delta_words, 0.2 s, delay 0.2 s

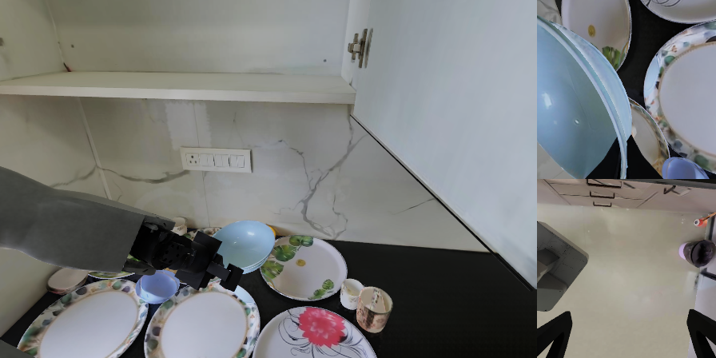R 403 227 -41, 20 96 18, 98 -18 -10, 90. L -113 466 452, 35 77 53, -41 63 -66, 4. Base. Head 45 28. Camera 715, 0 46 89, 100 0 0

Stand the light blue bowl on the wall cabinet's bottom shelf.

R right 0 close 1 L right 2 up 109 near 29 tipnear 1 ccw 2 tipleft 1 close 4 B500500500
